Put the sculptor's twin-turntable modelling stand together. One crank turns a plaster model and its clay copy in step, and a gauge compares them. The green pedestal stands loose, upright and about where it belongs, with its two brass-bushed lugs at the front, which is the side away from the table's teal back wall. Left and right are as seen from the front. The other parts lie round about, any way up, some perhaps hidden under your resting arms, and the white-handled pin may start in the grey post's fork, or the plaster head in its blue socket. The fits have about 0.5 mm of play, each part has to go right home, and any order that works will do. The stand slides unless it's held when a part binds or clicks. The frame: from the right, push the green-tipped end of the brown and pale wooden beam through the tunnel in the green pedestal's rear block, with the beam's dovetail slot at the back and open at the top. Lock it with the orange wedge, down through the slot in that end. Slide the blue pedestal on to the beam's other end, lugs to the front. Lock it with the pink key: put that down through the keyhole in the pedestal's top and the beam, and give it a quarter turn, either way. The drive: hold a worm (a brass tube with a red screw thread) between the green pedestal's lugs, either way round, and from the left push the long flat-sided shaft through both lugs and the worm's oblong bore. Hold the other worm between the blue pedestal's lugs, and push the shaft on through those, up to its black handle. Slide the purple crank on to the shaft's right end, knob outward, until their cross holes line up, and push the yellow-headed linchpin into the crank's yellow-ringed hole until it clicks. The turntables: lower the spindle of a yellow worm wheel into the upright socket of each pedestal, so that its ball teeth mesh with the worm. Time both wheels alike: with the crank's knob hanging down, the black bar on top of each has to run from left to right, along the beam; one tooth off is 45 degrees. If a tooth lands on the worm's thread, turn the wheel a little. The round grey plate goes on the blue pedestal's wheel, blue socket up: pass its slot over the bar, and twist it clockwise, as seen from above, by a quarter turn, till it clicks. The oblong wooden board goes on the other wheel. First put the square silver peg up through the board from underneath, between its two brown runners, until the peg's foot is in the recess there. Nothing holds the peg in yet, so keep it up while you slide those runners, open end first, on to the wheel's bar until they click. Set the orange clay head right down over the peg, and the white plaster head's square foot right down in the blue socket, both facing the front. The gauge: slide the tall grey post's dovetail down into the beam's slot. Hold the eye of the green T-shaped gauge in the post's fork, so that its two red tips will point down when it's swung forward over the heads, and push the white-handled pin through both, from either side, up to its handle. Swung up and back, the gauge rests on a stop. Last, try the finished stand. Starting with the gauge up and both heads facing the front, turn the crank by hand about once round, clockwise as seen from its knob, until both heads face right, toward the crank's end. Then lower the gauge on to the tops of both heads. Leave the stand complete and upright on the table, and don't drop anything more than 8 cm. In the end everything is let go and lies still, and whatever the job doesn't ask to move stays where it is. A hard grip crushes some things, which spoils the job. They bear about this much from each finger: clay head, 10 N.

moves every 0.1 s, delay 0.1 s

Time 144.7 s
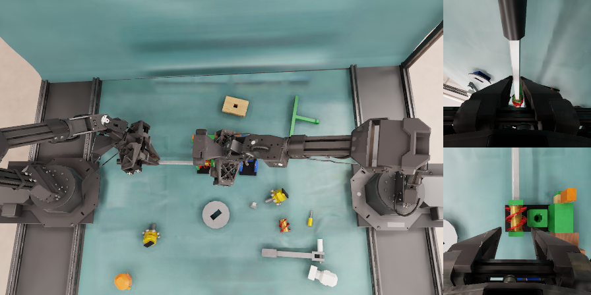C574 R485749309452587502505500600041 L447748310550582473503530595011

R502495497500500501492
R502495498
R502495498
R502497497
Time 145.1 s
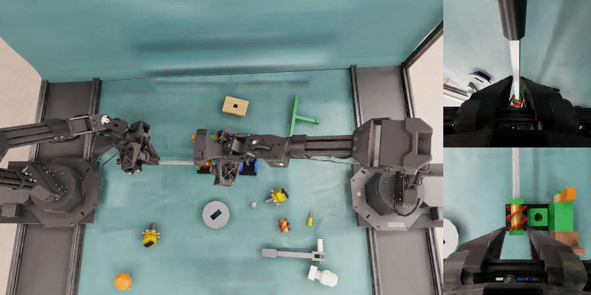C574 R486748309451587502505500600031 L447748310550582473503530595011

R502499498
hold
hold
R500500499500500500469
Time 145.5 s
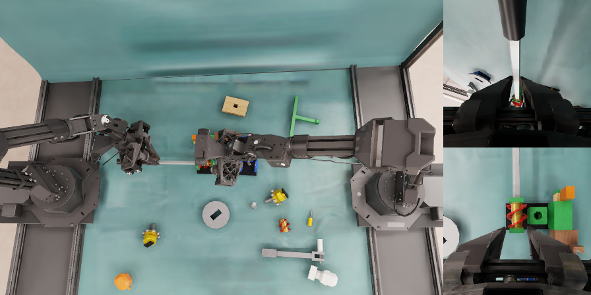C574 R486748309451587502505500600031 L447748310550582473503530595011

R499500499500499500469
R499500499500499500481
R499500499500500500481
R500500499500500500481
R501502498500499499490
R502504498499499498490
R504507498
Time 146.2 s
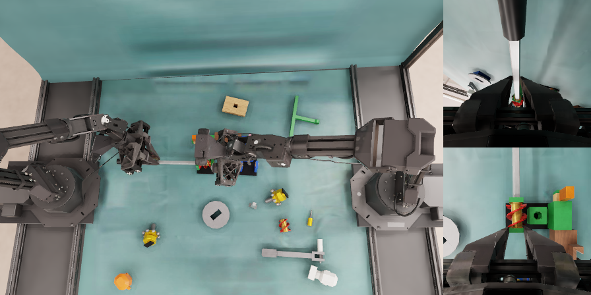C574 R486748309451587502504500600021 L447748310550582473503529596011

R505509498499500497490
R505508498499500497490
R505508498
R505508498
R505508498
R505508498499500497490
R505508498499500497490
R504508498
R504508498
R504507498
R504507498
R504507498
R504508498
R504507498
R504507498 L505499500498500499490
R504507498 L509500499496500499490
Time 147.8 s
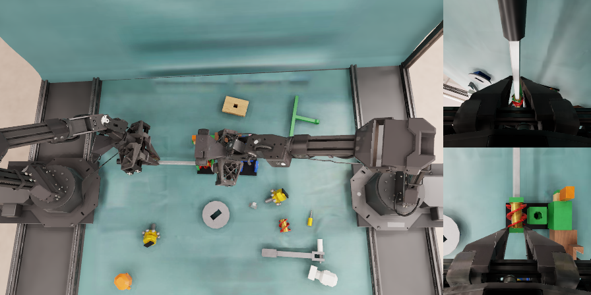C574 R487748309452587502504500600021 L447748310550582473504530595011

R503507498 L511500500497500500490
R503508499 L511500500
R503507499 L510500499
R503507499 L509500500
